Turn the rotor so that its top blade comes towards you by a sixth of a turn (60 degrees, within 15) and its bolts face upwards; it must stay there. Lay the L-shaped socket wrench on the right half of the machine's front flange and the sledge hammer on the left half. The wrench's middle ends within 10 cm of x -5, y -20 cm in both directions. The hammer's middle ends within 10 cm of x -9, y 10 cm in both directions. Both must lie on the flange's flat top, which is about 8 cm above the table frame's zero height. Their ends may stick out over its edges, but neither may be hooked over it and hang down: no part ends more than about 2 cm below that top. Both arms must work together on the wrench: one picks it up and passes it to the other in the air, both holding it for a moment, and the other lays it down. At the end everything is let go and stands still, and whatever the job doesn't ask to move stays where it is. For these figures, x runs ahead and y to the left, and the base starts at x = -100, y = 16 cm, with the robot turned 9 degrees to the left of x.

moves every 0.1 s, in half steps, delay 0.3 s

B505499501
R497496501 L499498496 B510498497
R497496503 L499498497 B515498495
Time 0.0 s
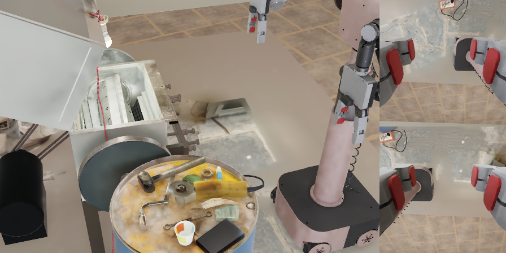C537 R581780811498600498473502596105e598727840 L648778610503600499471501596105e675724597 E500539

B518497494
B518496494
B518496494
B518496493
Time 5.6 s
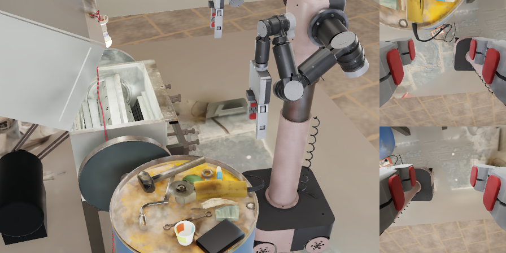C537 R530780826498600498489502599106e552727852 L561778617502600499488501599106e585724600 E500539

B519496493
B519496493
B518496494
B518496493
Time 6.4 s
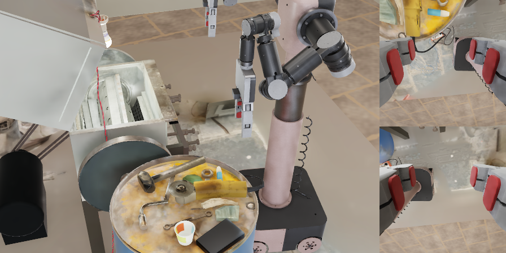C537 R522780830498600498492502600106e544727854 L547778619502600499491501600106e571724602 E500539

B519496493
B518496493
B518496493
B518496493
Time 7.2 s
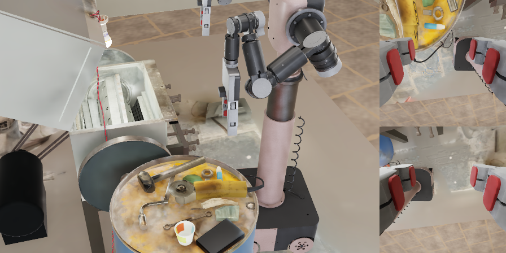C537 R515780833498600498494502600106e538727857 L535778622502600499493501600106e559724604 E500539

B519496493
B519496494
B519496493
B519496493
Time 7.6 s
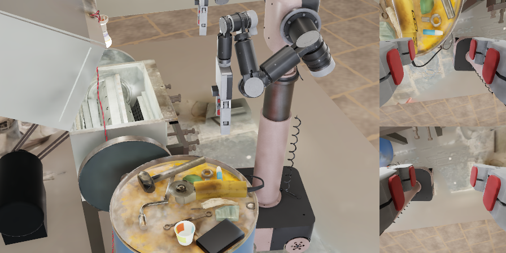C537 R511780835498600498496502600106e534727858 L528778624502600499495501600106e551724605 E500539

B518496493
B518496493
B518496493
B518496493
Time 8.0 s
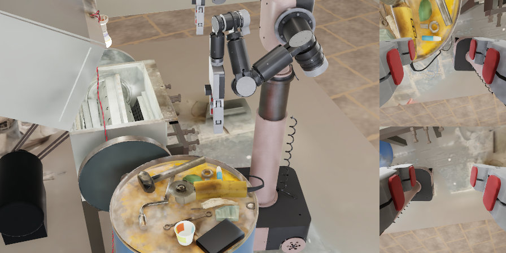C537 R507780836498600498497502600106e531727860 L522778625502600499496501600106e545724606 E500539

B519496494
B519496493
B519496493
B518496493
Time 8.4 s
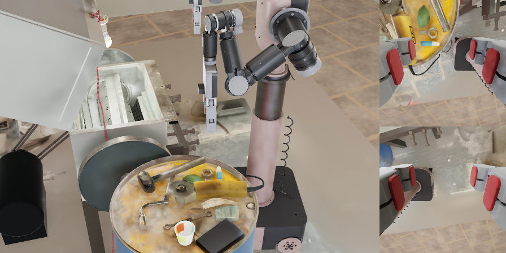C537 R504780838498600498498502600106e528727862 L515778627502600499497501600106e538724608 E500539

B518496493
B518496493
B518496493
B518496493
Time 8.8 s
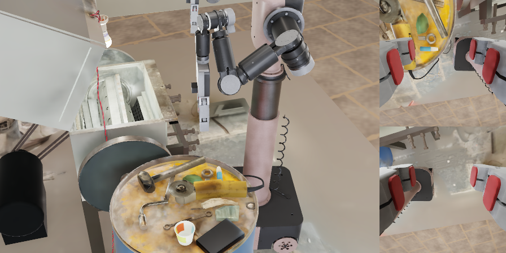C537 R500780840498600498500502600106e524727863 L509778629502600499498501600106e531724609 E500539

B519496493
B519496494
B519496493
B518496493
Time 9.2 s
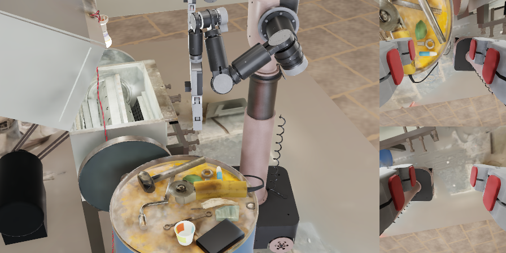C537 R497780842498600498501502600106e521727865 L503778630502600499500501600106e525724611 E500539

B518496493
B518496493
B518496494
B519496493
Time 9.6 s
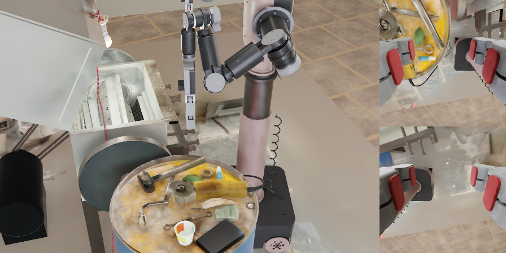C537 R493780844498600498502502600106e518727866 L497778632502600499501501600106e519724612 E500539

B519496493
B519496493
B518496493
B518496493
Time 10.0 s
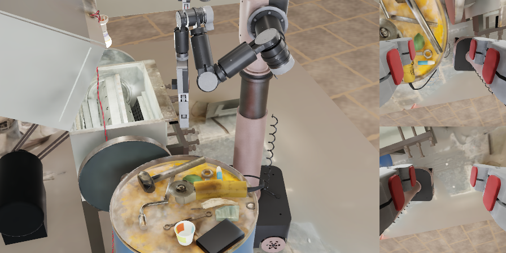C537 R490780846498600498503502600106e515727868 L491778634502600499502501600106e513724614 E500539

B518497493
B518497493
B519497493
B519496494
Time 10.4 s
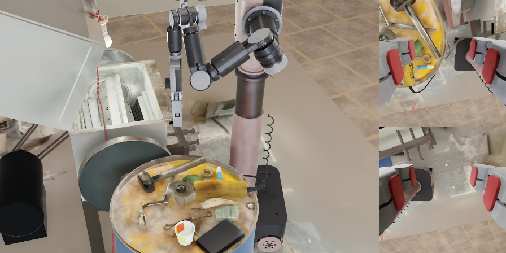C537 R486780848498600498505502600106e512727870 L484778637502600499504501600106e505724616 E500539

B519496494
B518496493
B518496493
B518496493
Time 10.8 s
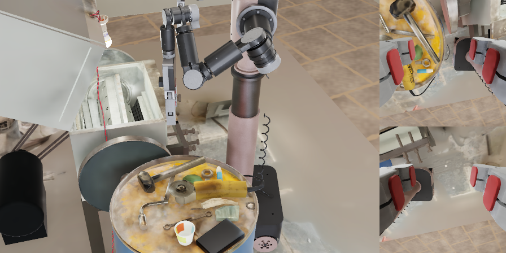C537 R483780850498600498506502600106e509727872 L478778639502600499505501600106e499724618 E500539

B518496493
B519496493
B519496493
B519496493
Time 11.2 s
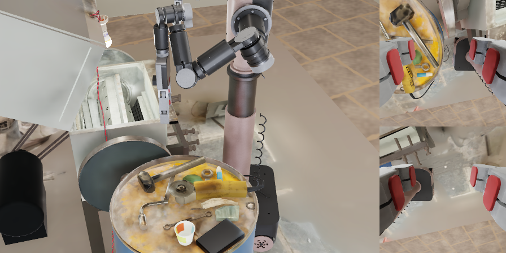C537 R479780853497600498508502600106e505727873 L471778641502600499506501600106e492724620 E500539

B519496493
B518496493
B518496493
B518496493
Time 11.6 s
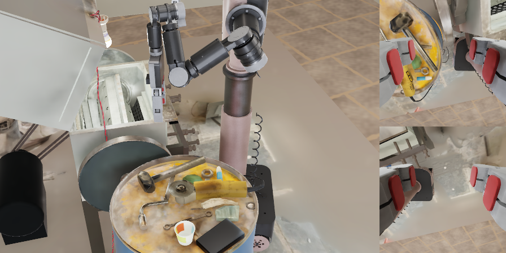C537 R476780855497600498509502600106e502727875 L465778643502600499508501600106e486724622 E500539

B518496493
B518497494
B519497493
B519497493
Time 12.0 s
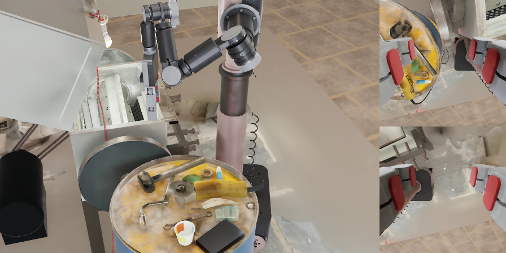C537 R473780857497600498510502599106e499727877 L459778646502600499509501600106e479724624 E500539

B519496493
B519496493
B513497495
B508498497
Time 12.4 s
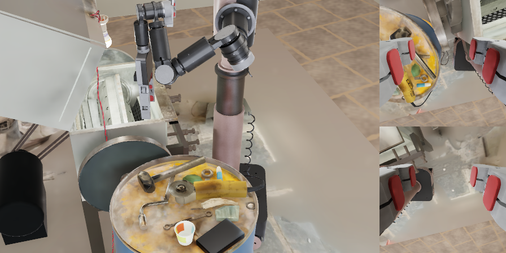C537 R469780859497600498512502599106e496727879 L453778648502600499510501599106e473724626 E500539

hold
hold
hold
hold
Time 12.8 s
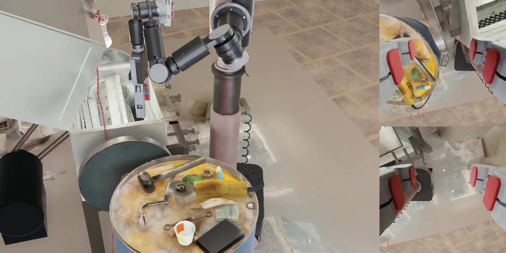C537 R467780861497600499512502599106e494727881 L449778650502600499511501599106e468724628 E501540

E620604
E620604
E572556
E517512
hold
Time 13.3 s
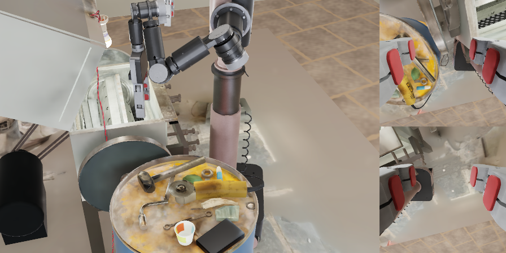C537 R467780861497600499513502599106e494727881 L448778650502600499511501599106e468724628 E510549

hold
R497502495e500500500
R490504480496498499500e499498497
R480508464492496499500e497498497
R472512451489496501500e497498497
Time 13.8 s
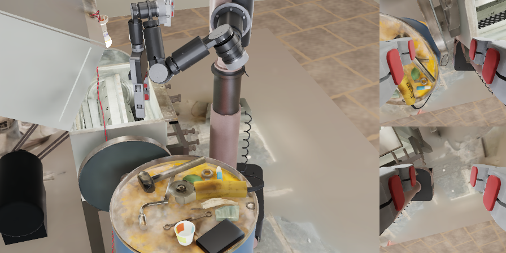C537 R467780861497600499513502599106e494727881 L448778650502600499511501599106e468724628 E524560

R461516439487494500500e496498494
R449522433487494502500e494496494
R436526433485494506500e494496494
R422528436487492508500e494496494
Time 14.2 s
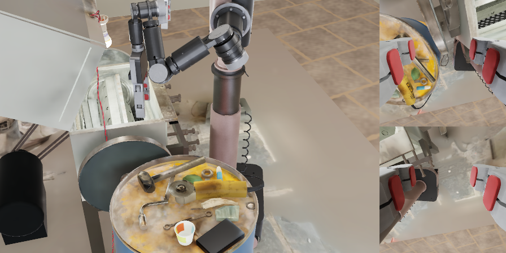C537 R462781854497600493510507599106e494727880 L448778650502600499511501599106e468724628 E524560

R411532443490494511500e490494491
R404536454495494515500e491494489
R395540466499492516500e491494489
R390542481500492519500e491494489
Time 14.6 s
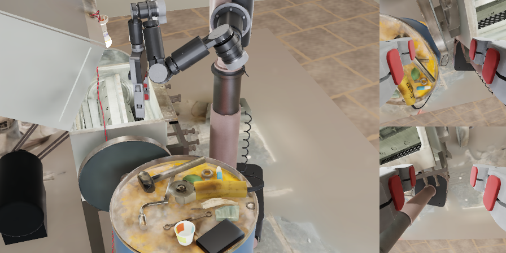C537 R445788837492598480503520598106e492726879 L448778650502600499511501599106e468724628 E524560

R388540495503490522500e494496492
R390538508509490524500e493496489
R396536516511490523500e493498489
R406530522513488523500e495496490
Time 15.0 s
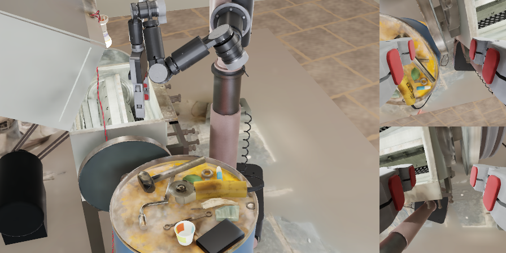C537 R421796830479595478494521598106e490725876 L448778650502600499511501599106e468724628 E524560

R419524524514488521500e496498494
R429518525513488517500e494496492
R444512522510490514500e496498492
R461506515507492511500e497500495
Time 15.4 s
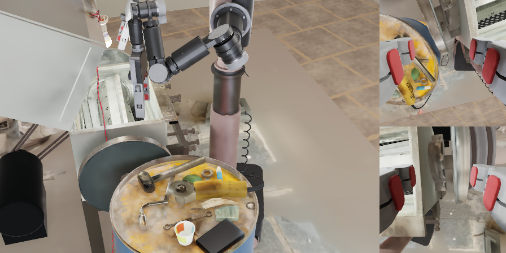C537 R400802832465592483483512598106e489724875 L448778650502600499511501599106e468724628 E524560

R478504510506496506500e499498497
R492502504e499498497
hold
hold
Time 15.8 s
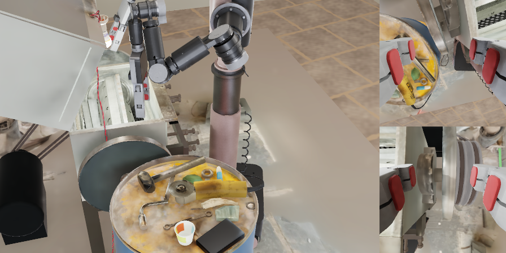C537 R387805837455589487475501597106e488724873 L448778650502600499511501599106e468724628 E524560

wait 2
L501504492501494498500e503500491
L502518473502478492500e513502466
L504532449504456487500e528504442
L501538420504438487500e541500421
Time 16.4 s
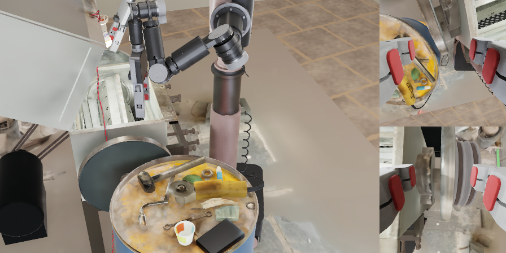C537 R387806838455589488474500597106e488724873 L448778650502600499511501599106e469724627 E524560

L494542391501428490500e553494410
L489540366498424493500e561486410
L491532352494428498500e564478420
L496522349491436501500e559474435
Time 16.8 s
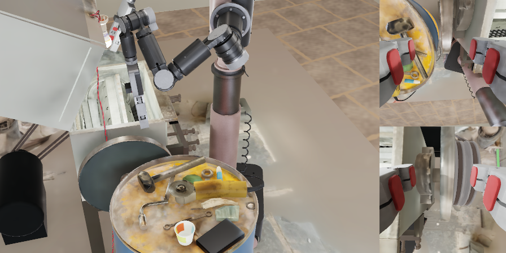C537 R387806838455589488475500597106e488724873 L447785637510599504474498597106e475724614 E524560

L500510370491450503500e546476454
L501502418493470502500e528482473
L504500470497490501500e509492490
L502500494
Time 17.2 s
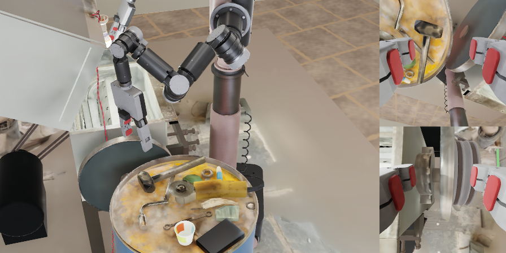C537 R387806838455589488475500597106e489724873 L445791610508599506433501574106e486721599 E524560

hold
hold
hold
L497508497501494498500e497500501
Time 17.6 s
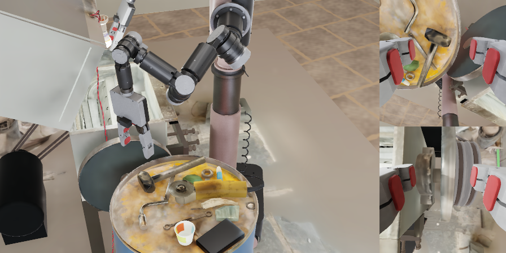C537 R387806838455589488474500597106e488724873 L446791599506600504423502564106e491719596 E524560

L490528484504480499500e505502497
L487552462506462500500e516506490
L488574433504448499500e521508486
L496584402501438503500e526508483
L512586373495434503500e529508482
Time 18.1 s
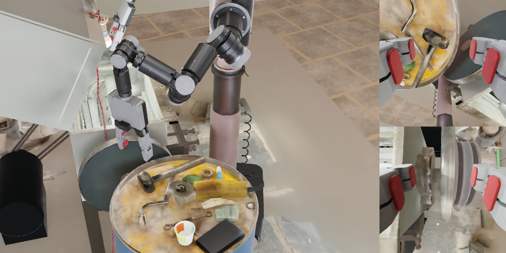C537 R387806838455589488474500597106e488724873 L444796597506600507417501556106e491719595 E524560

L530582354489438501500e525502487
L544566357487446500500e521500488
L550546379487458500500e518500491
L535526425492476499500e513502494
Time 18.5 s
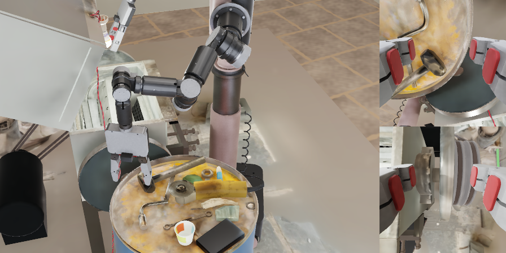C537 R387806838455589488475500597106e489724873 L442814574500600507401499512106e496721592 E524560

L516510471496492499500e505500497
L501500496
hold
hold
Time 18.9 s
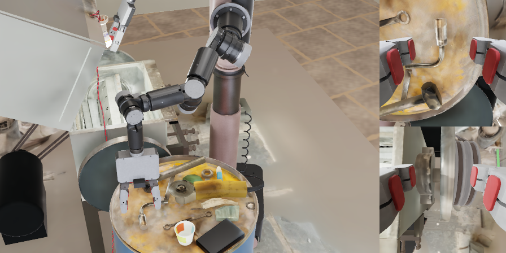C537 R387806838455589488474500597106e488724873 L451823553499600500401499486106e499721590 E524560

hold
R499506502500500500495
R496512505500500500495
R496520507500500500484
R495524509498500499486
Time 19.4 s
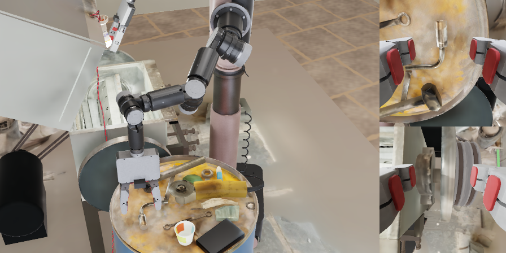C537 R387806838455589488474500597106e488724873 L452823552499600499401499486106e500721590 E524560

R496522507
R496524505500500500490
R496526501500500500491
R497524501
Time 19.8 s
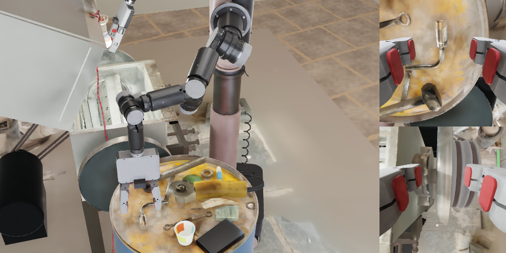C537 R385809839455588488474500597085e488725873 L452823552499600499401499485106e500721590 E524560

R498524499500500500490
R498528499500500500492
R498526499
R500516500501500498485
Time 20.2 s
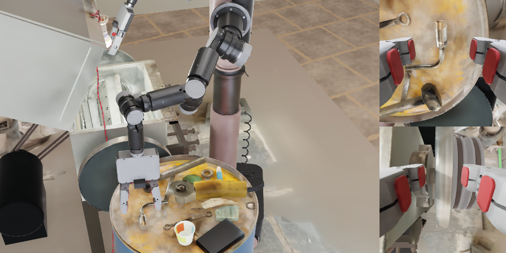C537 R384815840455588487474501597069e488727871 L451823552499600499401499486106e500721590 E524560

R500508500501500498485
R498502499500500500486
R498502499500500500485
R497506501502498501496
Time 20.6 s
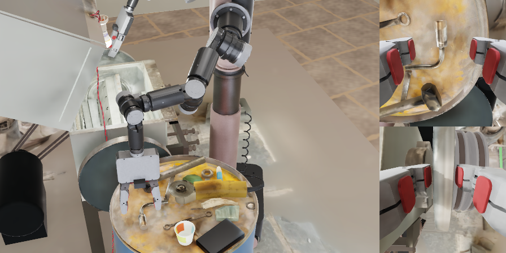C537 R384819840455589488474500597050e488729870 L451823552499600499401499486106e500721590 E524560

R500500500500500500500
R500500500500500500517 B500500500
R491504501502498501519
R499498502
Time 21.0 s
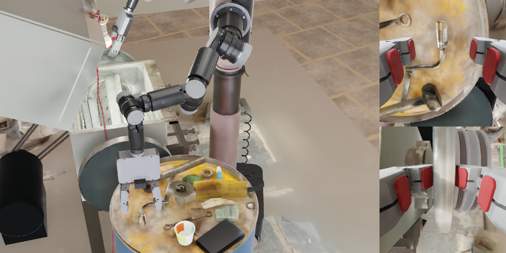C537 R384821839456589488476501597023e487729868 L452823552499600499401499485106e500721590 E524560

R504492501e504502508
hold
hold
hold
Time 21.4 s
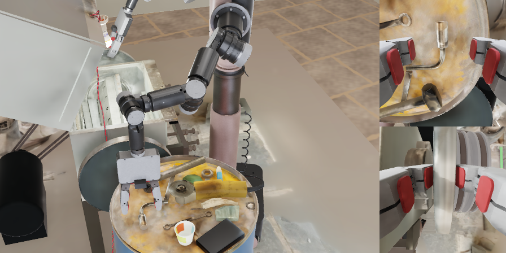C537 R383821839456589488475501597033e487728867 L452823552499600499401499485106e500721590 E524560

hold
R504500501499500502490
R506502502499500502490
R500500500500500500500
R500500500500500500500
R500496494
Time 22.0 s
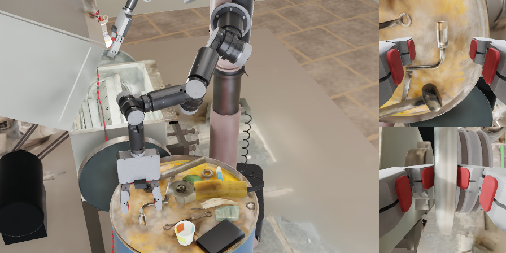C537 R383821839456589487476502597023e487728867 L452823552499600499401499485106e500721590 E524560

hold
R499500502500500500505
hold
hold
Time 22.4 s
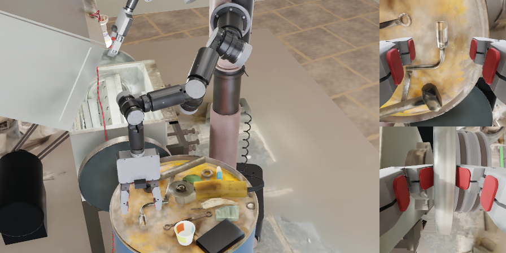C537 R383821839455588488476501597021e487729868 L452823552499600499401499485106e500721590 E524560

R502502501502498501496
R503504503
R504504506
R509502505501498503506
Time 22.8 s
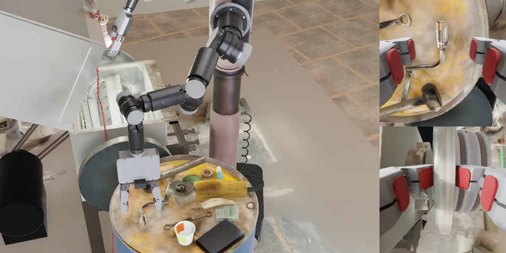C537 R383821839455588488476501597020e487729868 L452823552499600499401499485106e500721590 E524560

R513502506501500503505
R516504510
R521506507501498503505
R522508510501498504505 L497500503
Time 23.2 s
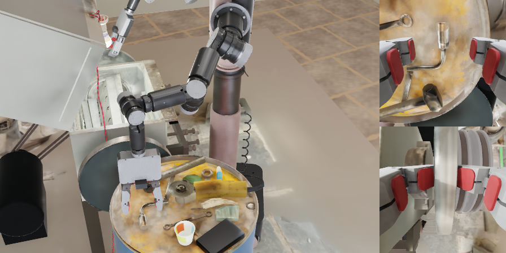C537 R384822839454588488475501597016e488731871 L453823551499600499401499485106e501721590 E524560

R524508510499498502505 L497500503
R528510510499498502505
R518508508501500503505 L496500501
R518508508501500503505 L496500501
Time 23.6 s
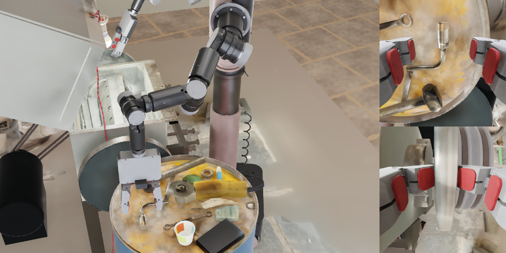C537 R387823840453587488476500597016e492735876 L453823552499600499401499485106e501721590 E524560

R522510510499498502505 L497498503
R516508508
R516510508501500503500e521524507
R523512508e530530512
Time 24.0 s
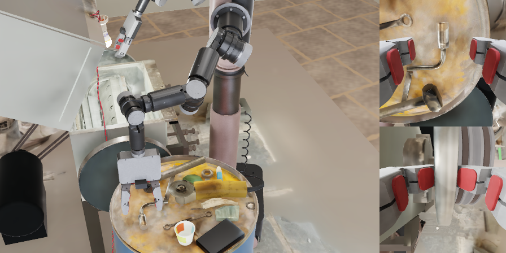C537 R392825841451586487475500597015e497739881 L452823552499600499401499485106e501721590 E524560

R517510506
R516512508499500502500
R522516510499500504505
R518512508
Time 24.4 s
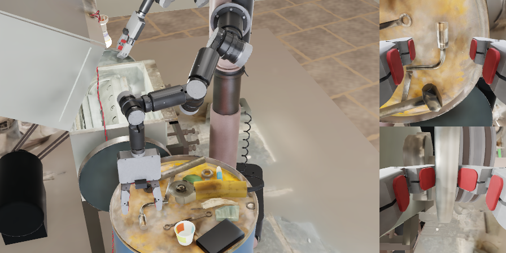C537 R395826842450585487475500597016e501742883 L452823552499600499401499485106e501721590 E524560

R518514508
R522518510501500503500
R517512506
R517516506
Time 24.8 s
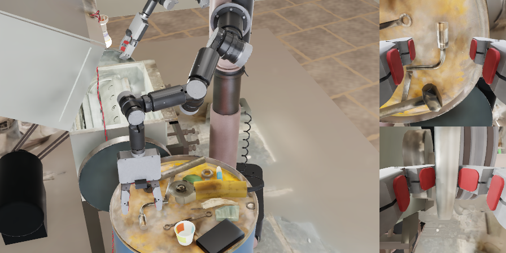C537 R399828843448584486475501597015e505745886 L452823552499600499401499485106e501721590 E524560

R520520509499500502500
R515514507
R516516508
R519520506499500502500
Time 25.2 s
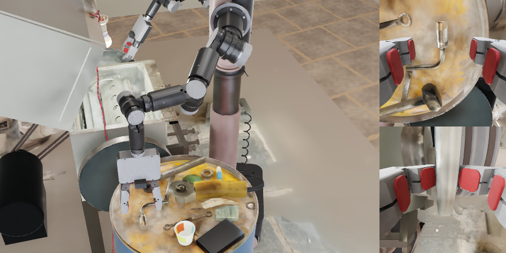C537 R402831843447583486475500597015e509748888 L452822552499600499401499485106e501721590 E524560

R515514507e525518502
R516518508499500502500e523518501
R517524506
R515518505
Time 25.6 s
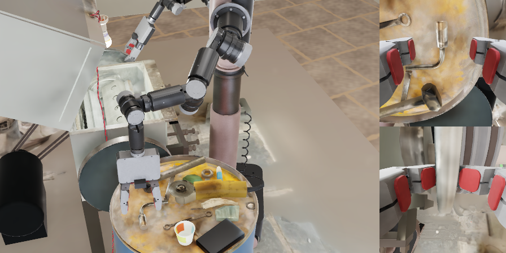C537 R405833844445582485475501597015e514750890 L452822552499600499401499485106e500721590 E524560

R513518504502498501500
R515522505501500503500
R513516504
R513518504499500502500
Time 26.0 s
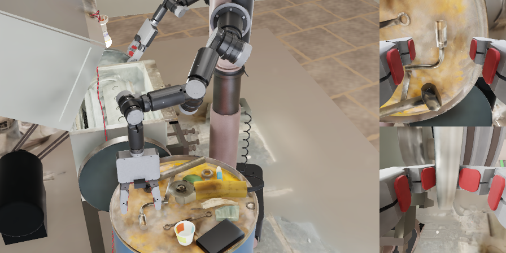C537 R408837845444582485475501597015e519753891 L451822552499600499401499485106e500721590 E524560

R515524505
R513520504
R511520504499498502500
R513524504
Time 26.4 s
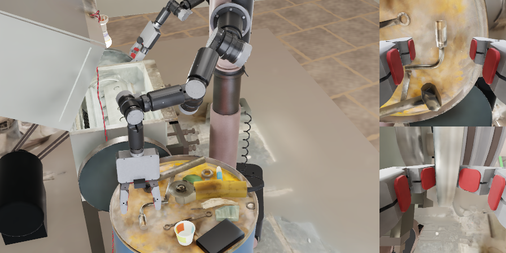C537 R410840846442580485476500597015e523755891 L451822552499600499401499485106e500721590 E524560

R511520506
R509520505499500502500
R511526504
R510520503
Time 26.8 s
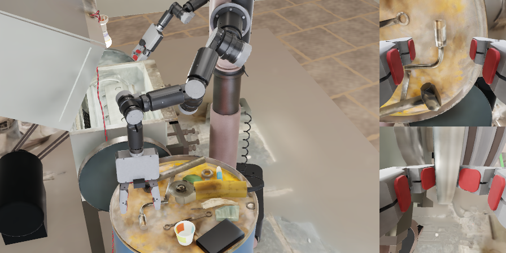C537 R413845847441579484475501597015e527758891 L451822552499600499401499486106e500721590 E524560

R507518504501500503500
R509526505
R509522503
R508520502499500502500
